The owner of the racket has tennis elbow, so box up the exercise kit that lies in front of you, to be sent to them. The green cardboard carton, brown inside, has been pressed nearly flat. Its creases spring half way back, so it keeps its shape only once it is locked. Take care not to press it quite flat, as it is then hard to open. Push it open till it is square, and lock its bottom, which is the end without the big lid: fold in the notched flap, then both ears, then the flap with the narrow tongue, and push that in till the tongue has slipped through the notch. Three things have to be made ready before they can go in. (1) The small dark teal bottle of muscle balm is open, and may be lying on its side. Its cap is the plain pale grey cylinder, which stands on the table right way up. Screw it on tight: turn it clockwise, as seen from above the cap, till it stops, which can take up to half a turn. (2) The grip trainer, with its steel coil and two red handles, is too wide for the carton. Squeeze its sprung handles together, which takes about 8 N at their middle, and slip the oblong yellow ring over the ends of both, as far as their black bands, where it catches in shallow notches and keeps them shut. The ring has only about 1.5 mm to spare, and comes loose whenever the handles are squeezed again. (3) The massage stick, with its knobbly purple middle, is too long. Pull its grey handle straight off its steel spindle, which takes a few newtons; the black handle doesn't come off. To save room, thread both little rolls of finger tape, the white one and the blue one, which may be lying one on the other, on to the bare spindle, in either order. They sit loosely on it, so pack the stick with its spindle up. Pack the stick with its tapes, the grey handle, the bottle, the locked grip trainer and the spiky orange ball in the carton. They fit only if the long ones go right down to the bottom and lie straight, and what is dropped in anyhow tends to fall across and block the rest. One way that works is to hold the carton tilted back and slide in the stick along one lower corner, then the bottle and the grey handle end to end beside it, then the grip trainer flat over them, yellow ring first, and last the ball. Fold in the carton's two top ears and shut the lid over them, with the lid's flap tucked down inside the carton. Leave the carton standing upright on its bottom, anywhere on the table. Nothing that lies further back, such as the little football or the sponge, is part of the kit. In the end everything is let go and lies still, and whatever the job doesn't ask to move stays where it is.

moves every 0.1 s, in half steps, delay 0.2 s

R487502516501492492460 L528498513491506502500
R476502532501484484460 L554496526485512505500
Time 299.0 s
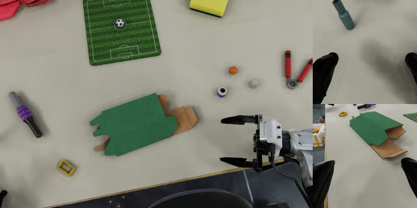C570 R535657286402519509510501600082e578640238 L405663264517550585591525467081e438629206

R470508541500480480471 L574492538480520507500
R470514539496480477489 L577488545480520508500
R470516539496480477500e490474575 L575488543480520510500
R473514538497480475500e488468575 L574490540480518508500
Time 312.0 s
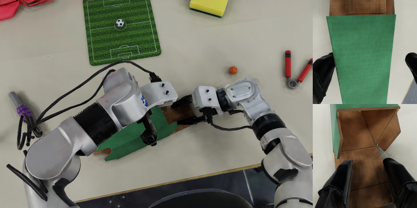C570 R510669305410540483478494597039e559633271 L494661294520598492538485409082e462607267

R519546483488504486500 L504506509514500503500
R519546485489504484500 L506508509516500503500
R519546483489504484500 L504500511512500502500
R519546483489504484500 L506498511512502502500e500494500
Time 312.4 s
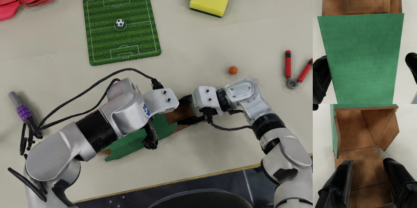C570 R510669305410540483478493597039e559633271 L494664294518598497538490408082e461610266

R519546483489504484500 L508500512512504502500e500494500
R519546483489504484500 L507504507512504502500
R519546483489504484500 L506504509512502502500
R519546483489504484500 L507500507510502500500
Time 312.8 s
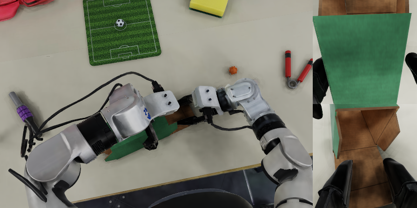C570 R510669305410540483478493597039e559633271 L494666295517599501538495408082e461611266

R519546483489504484500 L507494507506500499500
R519546483489504484500 L509490508
R519546483489504484500e502500498 L509488508
R519546483489502484500e502500500 L509488506
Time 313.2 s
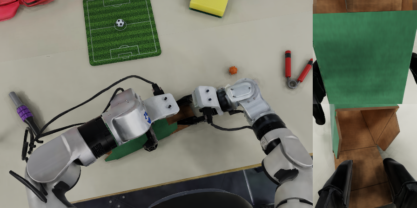C570 R510669305410540483479493597039e559633271 L493668295515599504538498408082e460613266

R517546483488502486500 L509488508
R519546483488504486500 L509488508
R519546483488504486500 L507490507
R519546483489504484500 L509490508
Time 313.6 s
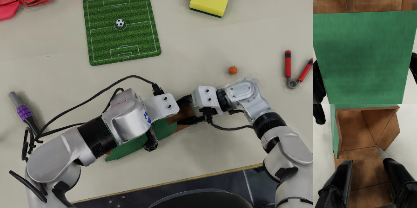C570 R510669305410540483478493597039e559632271 L493668295515599504538498408082e460613266

R519546483489504484500 L509488508
R519546483487504483500 L509488508
R519546483486504485500 L509490506
R519546483486504485500 L507490507
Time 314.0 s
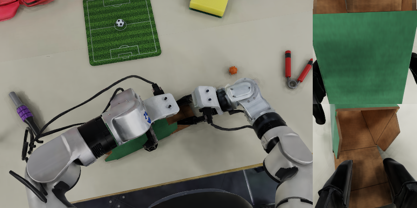C570 R510669305410540483478493597039e559632271 L493668295515599504538498408082e460613266

R519546483488504486500 L509488508
R519546483489504484500 L509488506
R519546483489504484500 L507488507
R519546483489504484500 L509488508
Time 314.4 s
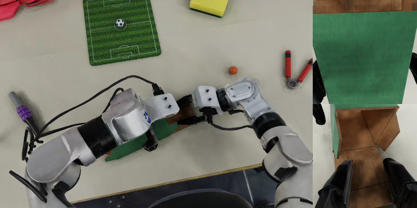C570 R510669305410540482478493597039e559632271 L493668295515599504538498408082e460613266

R519546483489504484500 L509490506
R519546483489504484500 L507488507
R519546483489504484500 L509488508
R519546483489504484500 L509488508
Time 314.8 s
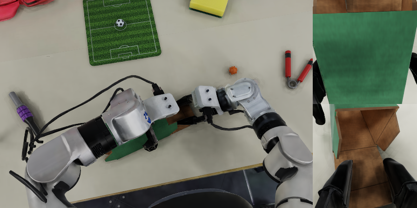C570 R510669305410540483479494597039e559632271 L493668295515599504538498408082e460613266

R519546483489504484500 L507488507
R519546483489504484500 L509488508
R519546483489502484500 L509488508
R519546483488502486500 L507488507
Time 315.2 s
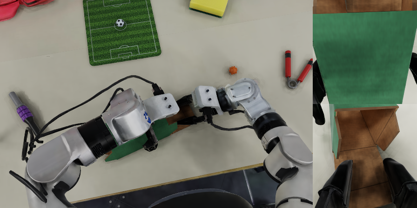C570 R510669305410540483479494598039e559632271 L493668295515599504538498408082e460613266

R519546483489504484500 L509488508
R519546483489504484500 L509488508
R519546483489504484500 L507488507
R519546483489504484500 L509488508
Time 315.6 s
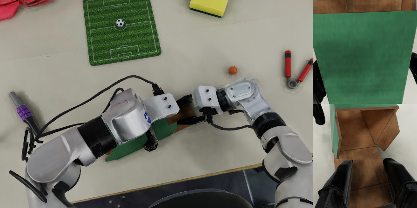C570 R510669305410540483478493597039e559632271 L493668295515599504538498408082e460613266

R519546483489504484500 L509490508
R519546483489502484500 L507488507504502499460
R519546483488502486500 L507488507504502499460
R519546483489502484500 L509488508504502499460
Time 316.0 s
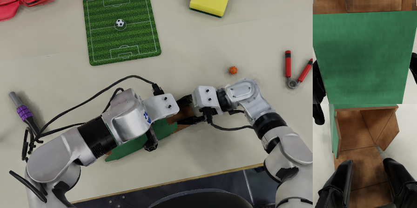C570 R510669305410540483479493598039e560632271 L493668295516599504538498408075e460613266

R520546481489504484500 L506488509504502499460
R520546481487504483500 L506488509504502499460
R520546481489504484500 L506490509506502499460
R520546481489502484500 L506488509506502499490
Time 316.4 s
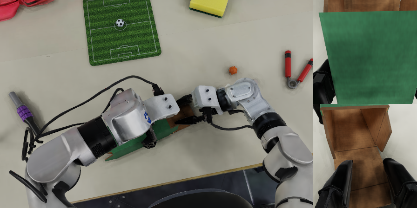C570 R510669305410540484479493598039e559632271 L493668294516599503538497408064e460613266

R520546481488502486500 L506488509
R520528481489502484500 L506488509
R520512481487502483500 L506490509
R516496479488500486500 L506468509
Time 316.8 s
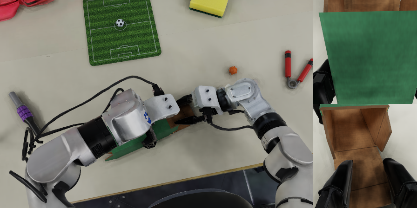C570 R510669305410540484479493598039e560632271 L493668294516599504538497408064e460612266

R511480484492500490500 L506444509
R502484488494500497500 L504426509
R497492493 L504424511
R496500497 L504424511
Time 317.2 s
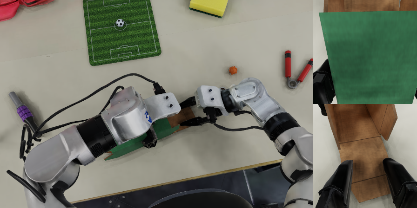C570 R513667303413547483481500598038e566629270 L494662294516599503537497407064e460609266

L506424509
R521482498504500501500 L505446507
R543462500508500501500 L503472505e504468499
R551448501511500504500 L503486507e504474499
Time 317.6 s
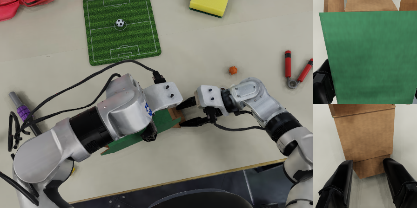C570 R514667303413547483481500598038e568628269 L494652295516599504537498407064e460602266

R528450491524502511500 L504488509
R516456479536502515500 L502488511
R501460472545502519500 L508456510508504491490
R493460474549502519500 L519426510509510483490
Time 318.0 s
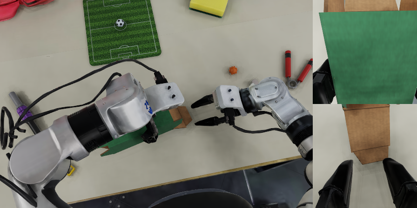C570 R522661301413547488483492598038e575625265 L494652294516599503536496407064e460599266

R491464472552502518500 L532434504509516471490
R493464472550502517500 L543458498509522463490
R493464470550500517500 L547472497510522457490
R495466471550502515500 L547470499512522456490
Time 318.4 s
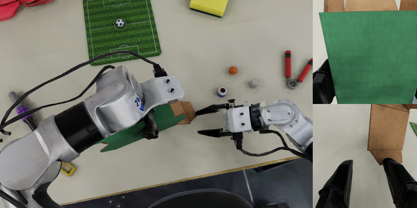C570 R523656295408538504488462592038e583622256 L497645294530595503530494405064e457597264

R497468471552502516500 L549466499515518454490
R498468469550502515500 L549462501515514452490
R498468467550500515500 L547458501514506450490
R498470465550500514500 L544454502514502450490
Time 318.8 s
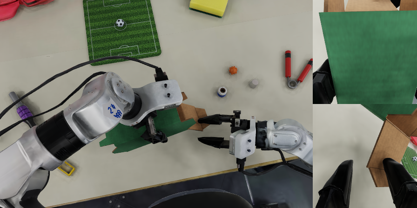C570 R523653291405528515495440580038e587621250 L502644292550586501521490403064e451602262

R498470465550500514500 L540448503514498450490
R496470458550498514500 L541442508515496450490
R492468454550496515500 L539440509516492448490
R490470447548494513500e498532447 L539434511516490448490
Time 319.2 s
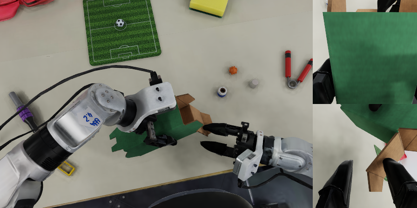C570 R524648287405512530507418556038e588622242 L507642290573568503520483403064e446610257

R484472442549490511500e492536446 L536428517516486446490
R481474437547488509500 L535422521518482446490
R453480444542484504500 L528420526518476448490
R434482459534488504500 L522424522514476450490
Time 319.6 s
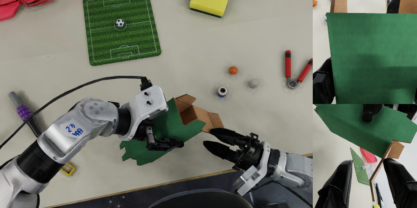C570 R524643283407493535517406529039e587627234 L511639290587548511525477406064e443617252

R459484500522504504500 L510450510501478460490
R481496494508500500500 L506448513501476460490
R495504493 L502448513500474459490
R497504493 L497450514500474459490
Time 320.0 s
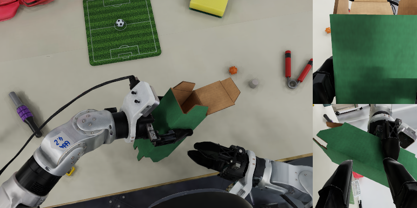C570 R516640278405487529518403515038e584633232 L513632293593525527534471411064e441624247

R497502493 L495454515497472461490
R499502494 L493456515497472463490
R499502494 L489460514494470464490
R499502494 L485462515494470466490
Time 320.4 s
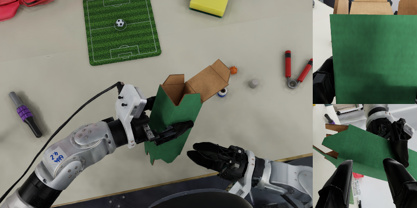C570 R516640278405487528517403514038e584633232 L512629295590510541542459419064e441629242

R499502494 L481466515492470468490
R499502494 L479470514492470468490
R499502496 L477474514490470468490
R498502498 L475476516489470470490
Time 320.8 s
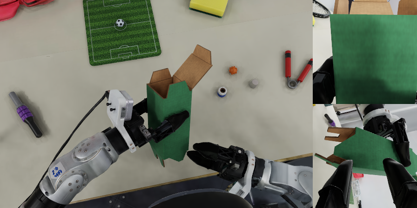C570 R516640278405488528517403515038e584633232 L508627298580498560549443434064e442635236

R499502496 L475478512487470469490
L474482509487470471490
L472486509485470471490
L472490509485470473490
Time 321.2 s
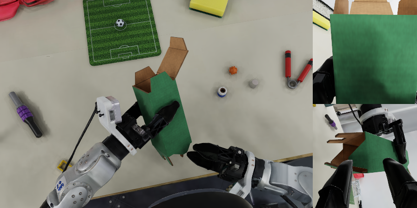C570 R516640278405488528517403515038e584633232 L504627300567494574550430449064e445639231

L470496507483468472490
L471498505482468474490
L469502502482470474490
L467504502482470476490
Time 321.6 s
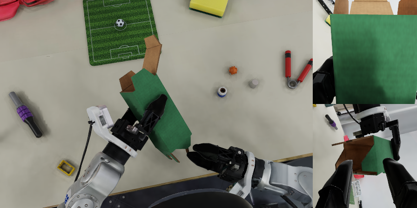C570 R516641278405488528517403515038e584633231 L498629302550496587547417469064e448644226

L467508502480470476490
L467508500480470476490
L470510498484472479490
L474506499485476481490
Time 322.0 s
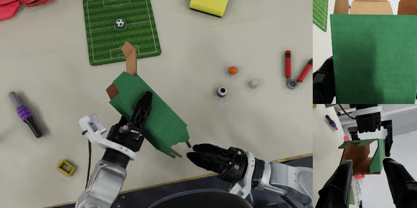C570 R516641278405488528517403515038e584633231 L492633303532504595538408491064e453647223

L480502500488482486490
L490494498496490491490
L492494499498492491490e521510496
L494496499498490491490e523510496
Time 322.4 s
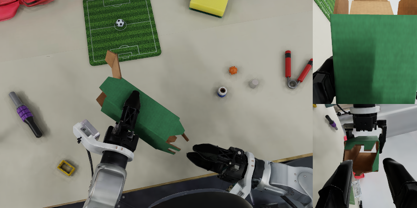C570 R516641277405488528517403515038e584633231 L486636303518514597528404508064e458650221

L492496499496490491490
L492498499495490493490
L494498497496490491490
L496494497497492493490
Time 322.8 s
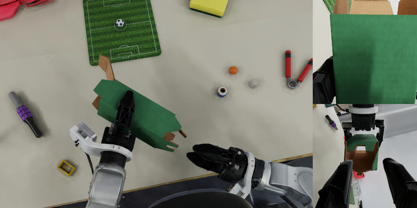C570 R516641277405488528517403515038e584633231 L484638303513518598523404515064e460651220

L502490498
L506486499
L506484499506502499490
L508482500506502499490
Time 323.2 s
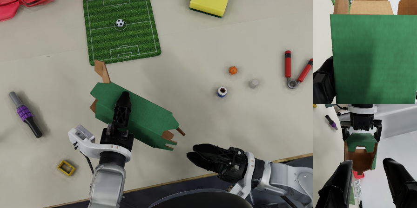C570 R516641277405488528517403515038e584633231 L482639303509521597520404519064e461651220

L508482500507502497490
L508484500507502497490
L508484500506502499490
L508484500
L508486500
L508486500
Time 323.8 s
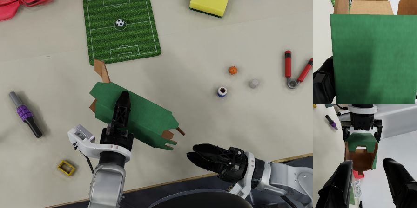C570 R516641277405488528517403515038e584633231 L482639303509521597520404518064e461651220

L510486500
L510486500
L508486500
L508486500
L508486500
L508486500
L508486500
L508486500
L508486500
L508486500
L506490499
L504496499
L504498501
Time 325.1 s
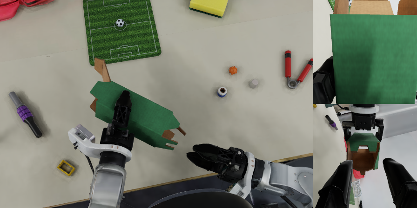C570 R516641277405488528517403515038e584633231 L483638303510519598520404517064e461651220

hold
hold
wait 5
R475496491496516499478
R450494483492530499478
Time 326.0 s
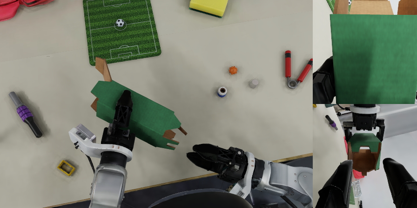C570 R516641277405488528517403515038e583634229 L483637303510518598520403516064e462651220

R434488494494530499488
R431486511499522496500
R458498531499510496500
R486508544
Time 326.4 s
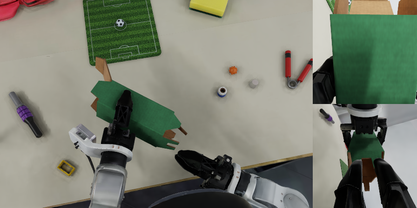C570 R506639277411489544520403516017e579638224 L483637303510518598520403516064e462651220

R493514546
R490512543
R479508535
R471504525
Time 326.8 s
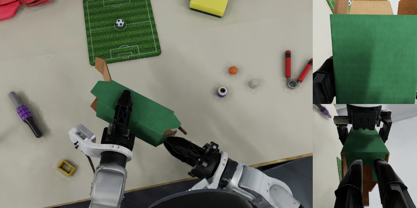C570 R503639284411489544519403515016e575643230 L483637303510518598520403516064e462651220

R477502512
R487502504
R512506492
R527506487
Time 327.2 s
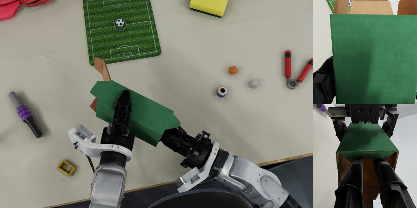C570 R500640288412490546520403517016e573645233 L483637303510518598520403516064e462651220

R535502486
R521494494
R517494495
R517498495
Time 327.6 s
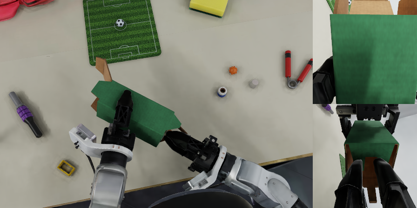C570 R505641286411491545518403517016e576642231 L484637303510518598521403516064e462651220

R519500495
R517500495
R517500497
R517500497
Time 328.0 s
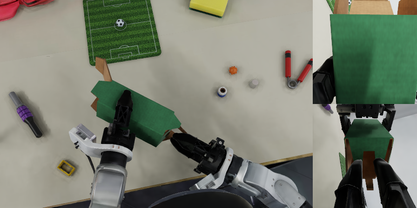C570 R508642285411491545519403517016e578640229 L483637303510518598520403516064e462651220

R517500497
R511498498
R504498499
hold
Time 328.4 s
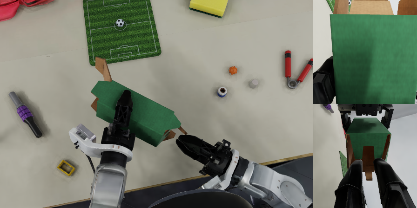C570 R511642284411491545519403517016e579639228 L483637303510518598520403516064e462651220

hold
hold
R502498500500500500540
R502498500500500500540
R500498500500500500540
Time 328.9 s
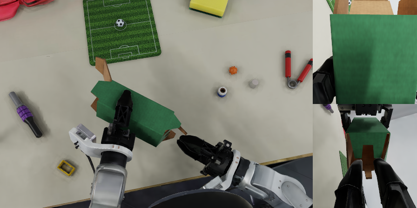C570 R511642284411490545519403516030e579639228 L483637303510518598520403516064e462651220

R500498500500500500531
R500498500500500500518
R500500500500500500506
hold
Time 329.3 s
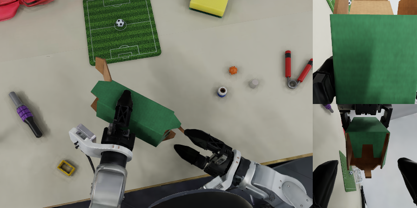C570 R511642284411490545519403516076e579639228 L483637303510518598520403516064e462651220

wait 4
R493500507
R487498514
R487500516500500502500
R492502511
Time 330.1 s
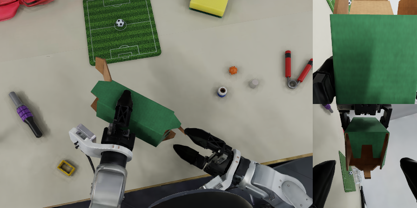C570 R510641285411490545519403515080e579639229 L483637303510518598520403516064e462651220

R492504509
R490502510
R489500514
R489500514
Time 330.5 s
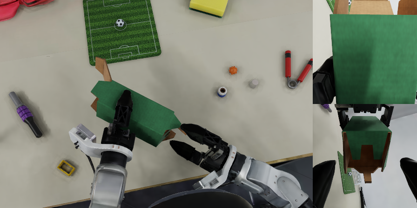C570 R508641287411489545520403516080e578641231 L483637303510518598520403516064e462651220

R492500509
R495502503
hold
hold
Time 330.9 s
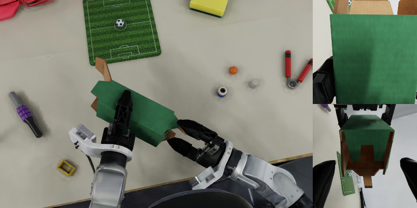C570 R507641288411490545519403516080e577642233 L483637303510518598520403516064e462651220

hold
R500500502502498502460
R500500502502498500460
R500500500500498500465
R498498498500500500483
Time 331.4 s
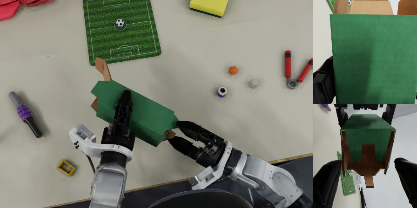C570 R507642288411489545520403516047e577642233 L483637303510518598520403516064e462651220

R498500498500500500493
hold
hold
hold
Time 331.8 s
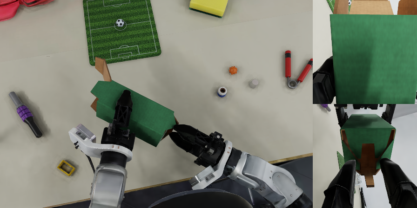C570 R507642288411489545520403516031e577642233 L483637303510519598520403516064e462651220

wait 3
R489498504
R478496510
R471496515
R470498517 L504500499
R482500511 L504502499
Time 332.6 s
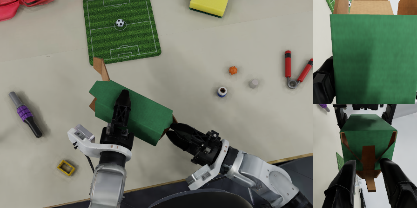C570 R504641290411488545521403516030e575643234 L483637303509518598519403516064e462651220

R493502507 L504502499
R524506490 L504502499
R549510477 L504502499
R556506474
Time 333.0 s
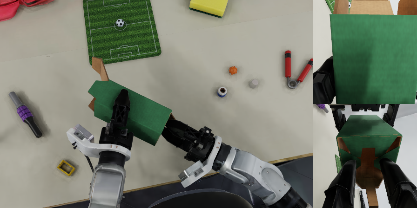C570 R503641290411489545520403516030e574643235 L483637303509518598520403516064e462651220

R547496499
R537496519
R533504531
R526504525
